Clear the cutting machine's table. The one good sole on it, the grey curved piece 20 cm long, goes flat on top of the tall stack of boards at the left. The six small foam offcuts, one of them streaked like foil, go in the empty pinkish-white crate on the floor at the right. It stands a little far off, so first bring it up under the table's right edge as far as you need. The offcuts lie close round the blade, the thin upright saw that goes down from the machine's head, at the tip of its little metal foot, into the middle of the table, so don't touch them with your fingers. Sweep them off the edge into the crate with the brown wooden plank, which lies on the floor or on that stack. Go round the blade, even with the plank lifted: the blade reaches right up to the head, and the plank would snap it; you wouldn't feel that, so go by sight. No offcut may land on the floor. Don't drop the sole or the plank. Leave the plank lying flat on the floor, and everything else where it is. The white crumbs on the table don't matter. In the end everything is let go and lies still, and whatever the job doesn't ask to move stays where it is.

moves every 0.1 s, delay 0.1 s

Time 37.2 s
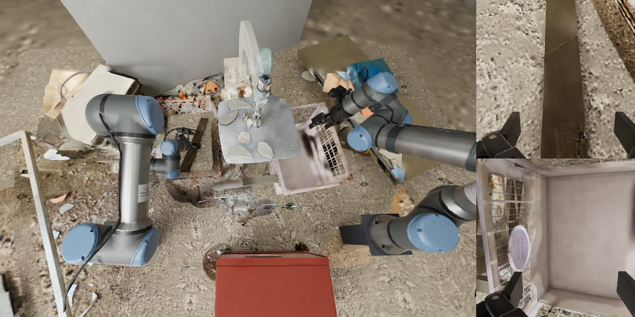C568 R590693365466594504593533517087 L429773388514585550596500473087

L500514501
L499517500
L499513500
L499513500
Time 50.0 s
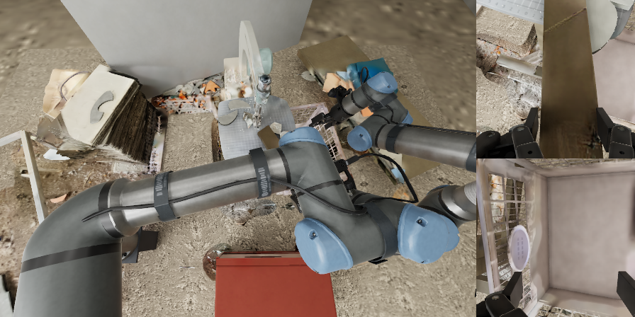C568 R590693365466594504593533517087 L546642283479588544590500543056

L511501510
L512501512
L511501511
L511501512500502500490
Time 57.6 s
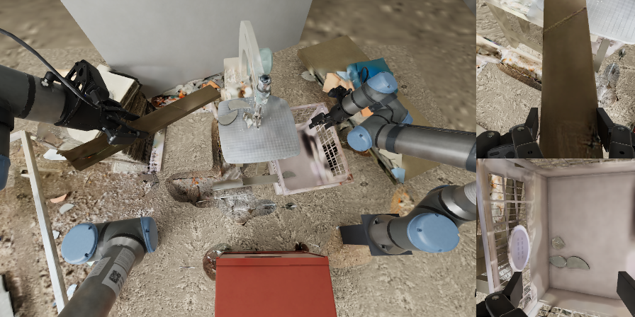C568 R590693365466594504593533517087 L435613319544586527553500415056

hold
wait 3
L500499503500502500490
L499498511500506501490
L498496524499511502490
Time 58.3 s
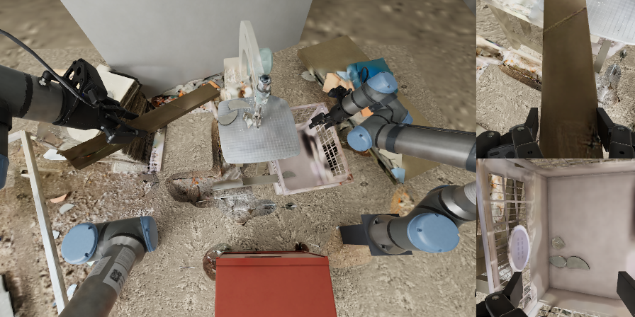C568 R590693365466594504593533517087 L434612320544586527551500414056

L497496537499516503490
L497497549499521503490
L496502559499525503490
L497509568498527502490
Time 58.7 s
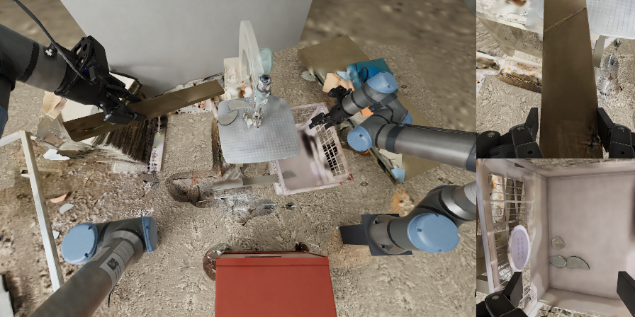C568 R590693365466594504593533517087 L434611333546587517533501405056

L498518573498529501490
L499526574499529500490
L500533573499529499490
L501539568499527497490
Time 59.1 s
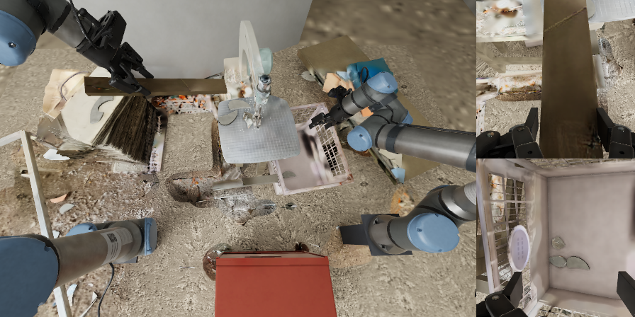C568 R590693365466594504593533517087 L433617359548588499497500400056

L502541560499524497490
L502540549500520496490
L503532536500515497490
L501523523500510498490
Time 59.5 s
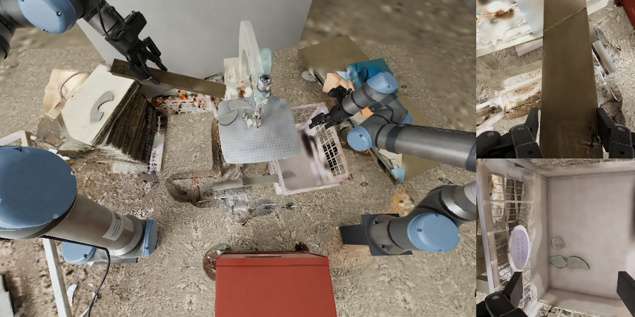C568 R590693365466594504593533517087 L434631380549586484469500405056

L501510510499504499490
L500503502
L500501500
hold
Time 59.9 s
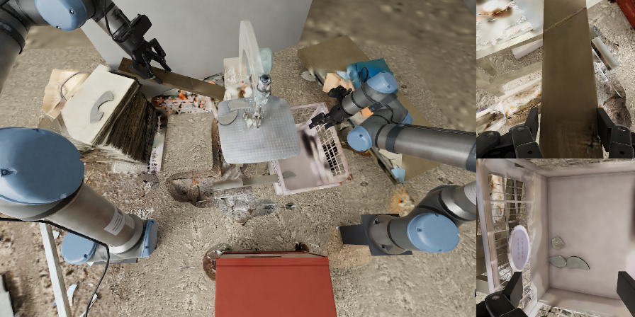C568 R590693365466594504593533517087 L435635384549585481463500407056

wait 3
L501506499501500501490
L502512498501500502490
L503517497
L503515497501501503490
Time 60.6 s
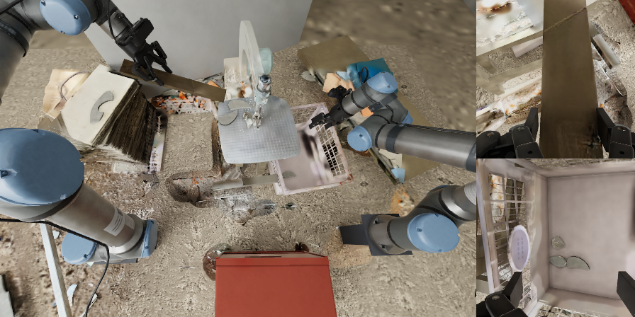C568 R590693365466594504593533517087 L435638384548586481464500407056

L503515497
L503510497
L507505499
L512500501
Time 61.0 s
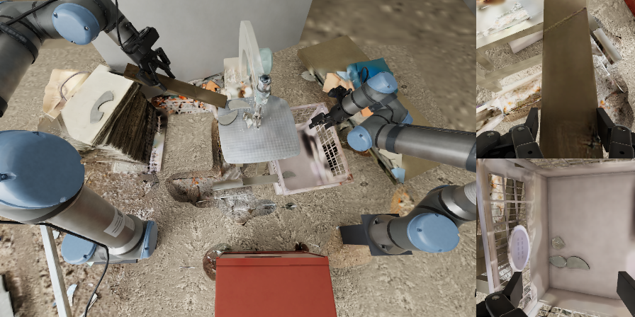C568 R590693365466594504593533517087 L436643383546587482463500407056

L516499502
L516500504
L516500503
L516500503500501501490
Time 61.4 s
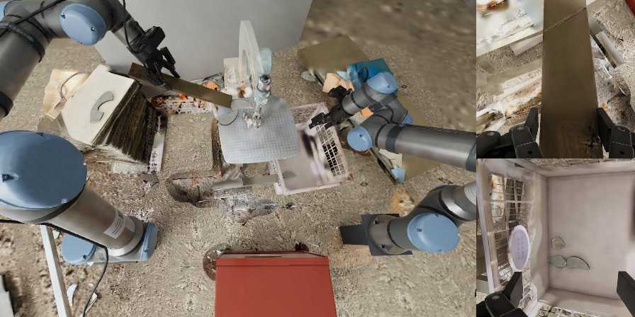C568 R590693365466594504593533517087 L441643384546587482463500407056

L516499502
L516500503
L516500502
L516500502
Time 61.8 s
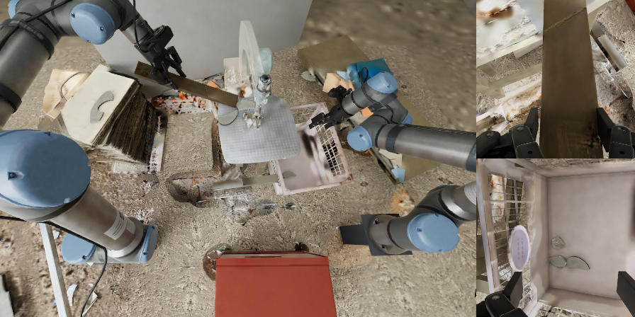C568 R590693365466594504593533517087 L447643385545587481462500407056

L516500501500501500490
L516500501
L517500500
L517500499500501499490
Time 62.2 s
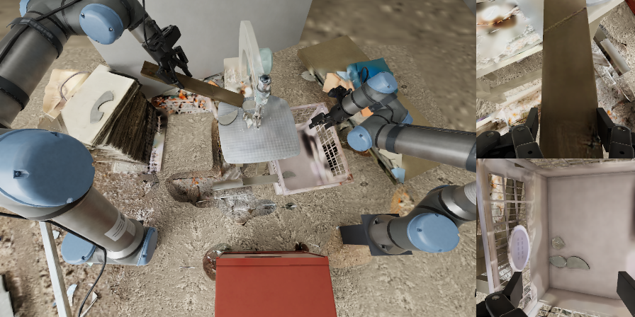C568 R590693365466594504593533517087 L453643385545587481462499408056

L516500499
L516499499
L516499498
L517500497
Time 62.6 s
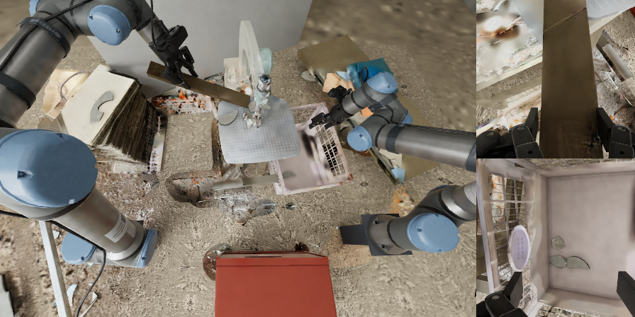C568 R590693365466594504593533517087 L458642385545587480461500408056

L516500497
L516500497
L516500496
L516500496501499500490
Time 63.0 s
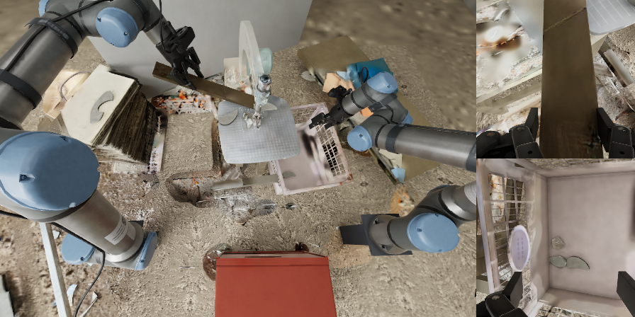C568 R590693365466594504593533517087 L464642383545587480461500408056

L516500495
L515500494
L515498493500499500490
L515499493
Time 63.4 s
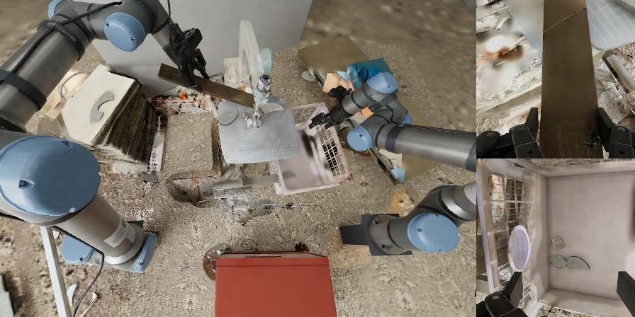C568 R590693365466594504593533517087 L469643382545587482462500408056

L515499493500498500490
L515499493500498500490
L515499493500497500490
L515498492
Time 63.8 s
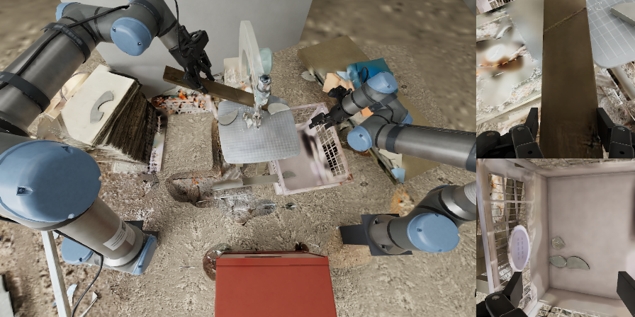C568 R590693365466594504593533517087 L474643380546587482464500407056

L515499492500497500490
L514498491
L514499491500496500490
L514498491500497500490
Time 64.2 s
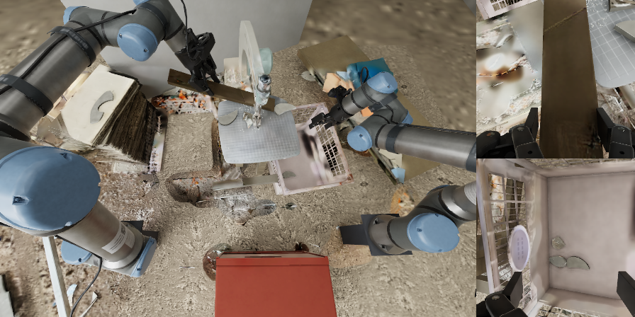C568 R590693365466594504593533517087 L480643377546587484467500405056

L514499491500496500490
L514499492
L509499494501498500490
L508498494501498500490
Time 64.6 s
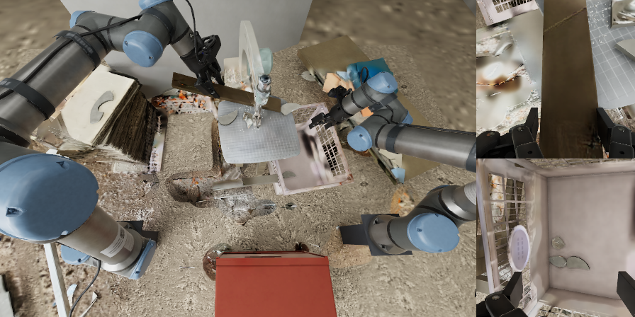C568 R590693365466594504593533517087 L484643374547587486471500404056

L508499494
L509499493500498500490
L509499495
L508500496
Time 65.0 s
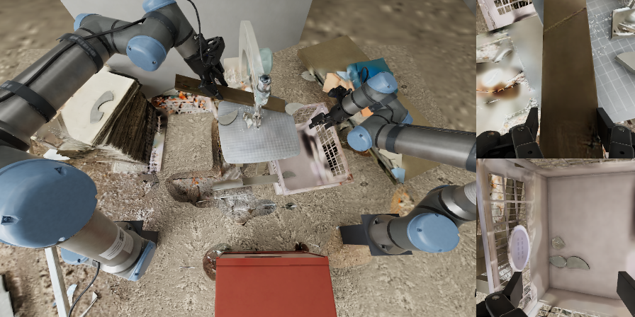C568 R590693365466594504593533517087 L487643373547587487473500404056

L509499497500499500490
L507499499
L502494500500499499490
L497488501500500498490
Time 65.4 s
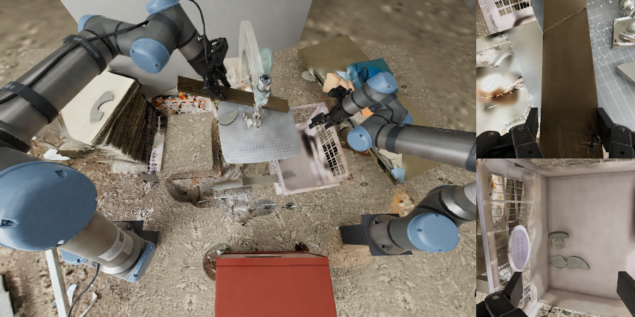C568 R590693365466594504593533517087 L490642372547587487475500403056

L494484501499500497490
L494482501500500497490
L496488500
L499494499
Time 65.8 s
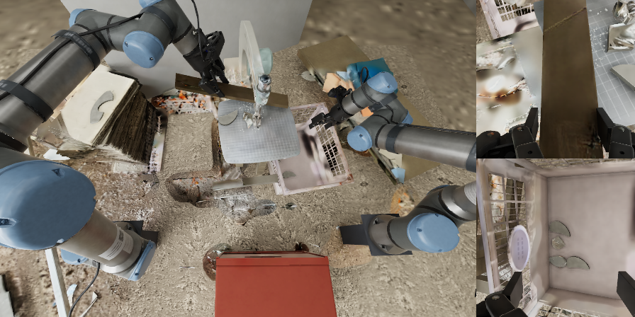C568 R590693365466594504593533517087 L488638372550586487475500403056

L500498499
hold
hold
hold
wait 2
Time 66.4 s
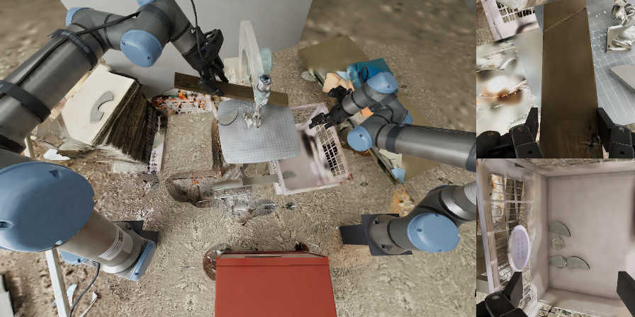C568 R590693365466594504593533517087 L488637372550585487475500403056

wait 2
L489499499499498500490
L461497495499493500490
L429497488500486500490
L411500479501482500490
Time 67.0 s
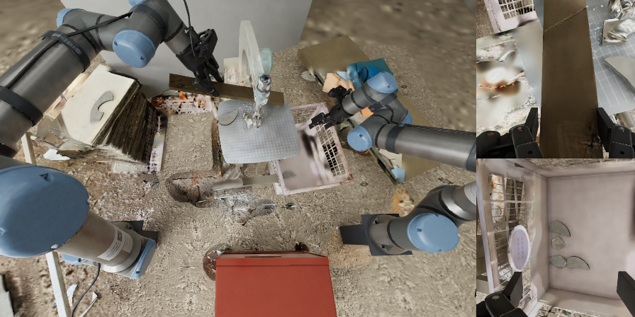C568 R590693365466594504593533517087 L480637371551585489480499402056

L418504474501482500490
L442506479500487500490
L473503490500494500490
L493501498
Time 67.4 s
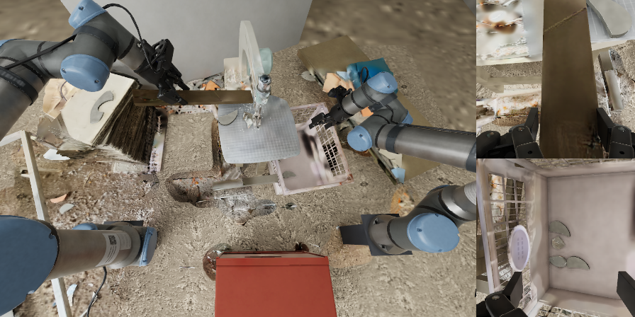C568 R590693365466594504593533517087 L454638364552585499499500400056

hold
hold
hold
L500507501500500502490
L500513501500500504490
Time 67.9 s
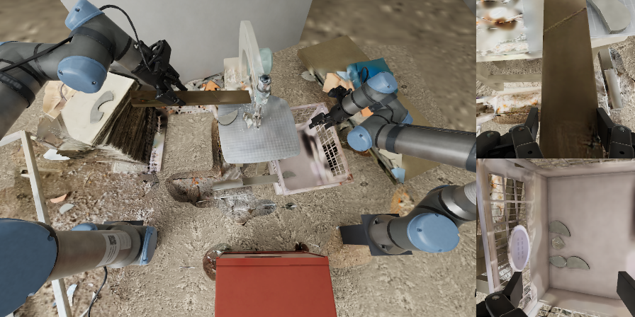C568 R590693365466594504593533517087 L453638363552585500499500400056

L500518501500500505490
L500512500499500503490
L499506494
L497502489500499500490
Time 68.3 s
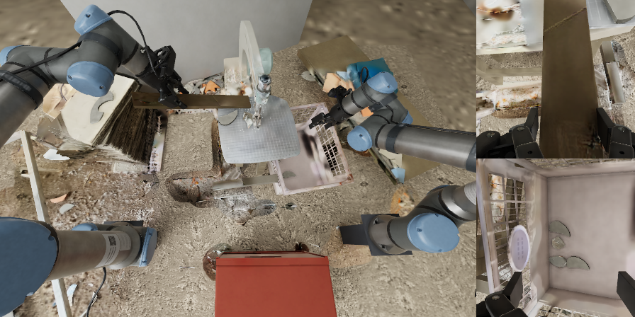C568 R590693365466594504593533517087 L454642363548588499499500400056

L496501484
L496500484500498500490
L497499488
L497500488500498500490
